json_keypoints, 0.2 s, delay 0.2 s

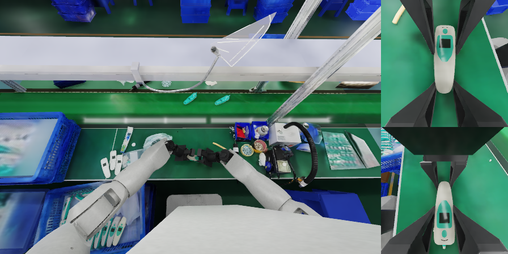R 387 -13 42, 15 70 -70, 98 -20 0, 37. L 400 53 19, -11 -56 -82, -98 19 1, 32. Base. Camera 159 59 963, 44 -2 -90, -2 -100 2
{"right": {"points": [369.7, -96.9, 126.8, 359.1, -7.6, 42.3, 415.2, -19.1, 42.5]}, "left": {"points": [413.8, 120.9, 116.8, 374.8, 58.0, 18.8, 425.7, 48.4, 18.4]}, "base": [0.0, 0.0, 0.000]}

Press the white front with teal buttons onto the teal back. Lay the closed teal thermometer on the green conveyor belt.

{"right": {"points": [366.0, -96.8, 117.5, 360.4, -9.9, 31.7, 406.3, -19.3, 32.0]}, "left": {"points": [413.7, 120.9, 116.8, 375.9, 57.8, 18.8, 424.5, 48.6, 18.4]}, "base": [-0.3, 0.0, 0.000]}
